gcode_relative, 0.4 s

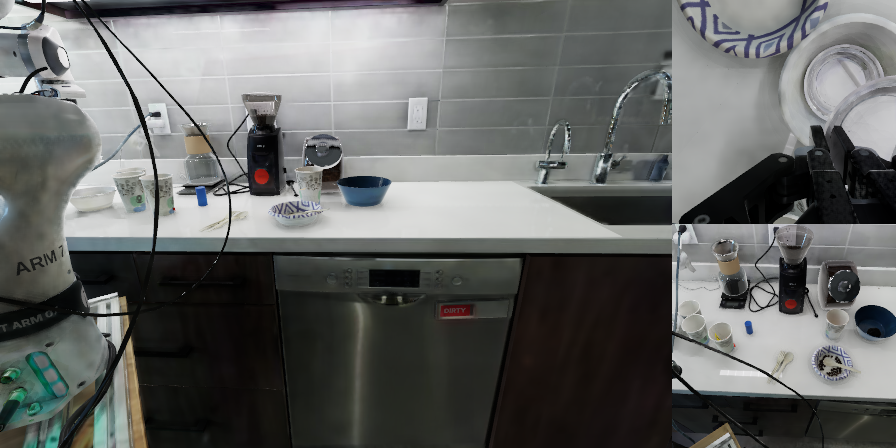R 692 -45 161, 2 -1 -100, 95 -32 2, 11. Camera -554 -136 301, 78 -52 -34, -56 -83 -2

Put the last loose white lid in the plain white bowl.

G91 G1 X3.2 Y2.9 Z-11.5 A0.2 B0.6 C0.2 S0.0
